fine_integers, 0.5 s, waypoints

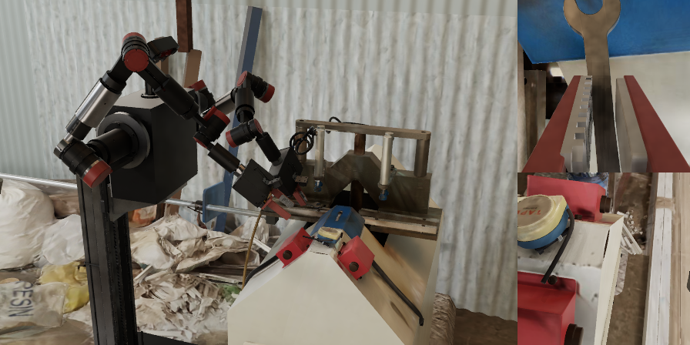R 508 -192 190, 77 14 -62, 18 -98 0, 70. L 481 57 113, 41 33 -85, 2 -94 -35, 9. Camera 946 -1614 836, -32 88 -34, 94 34 0
50802,-19183,18955,-27443,-2460,-13330,7000,48107,5730,11327,-27219,801,-5871,923

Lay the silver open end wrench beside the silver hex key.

51414,-16894,18327,-28205,-2386,-13171,7000,40939,16536,8225,-23944,2744,-4556,0
